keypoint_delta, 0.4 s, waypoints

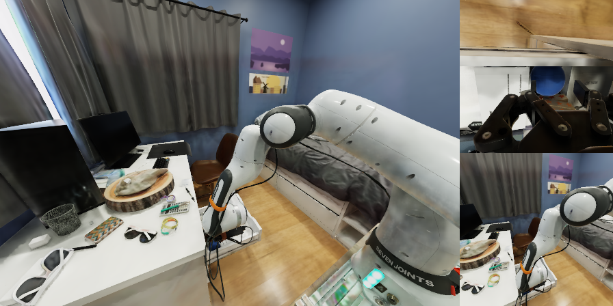R -92 704 452, -20 98 -8, -88 -22 -43, 60. Camera 523, -1 39 92, 100 1 0

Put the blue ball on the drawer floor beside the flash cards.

R491512496494500498502500502
